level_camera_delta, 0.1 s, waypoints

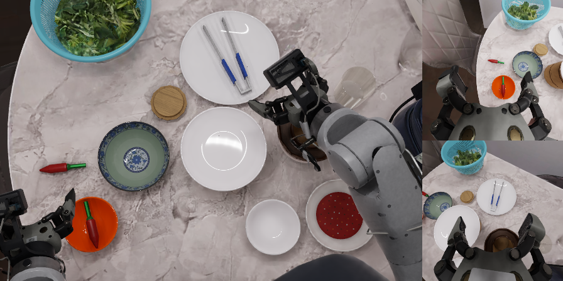R 121 940 325, -50 56 66, 80 1 60, 121. L -309 926 99, -27 57 77, 95 2 31, 121. Camera 1153, 0 98 22, 100 0 0

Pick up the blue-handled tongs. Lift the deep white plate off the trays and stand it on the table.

R497510506500500500460 L510504501500500500460
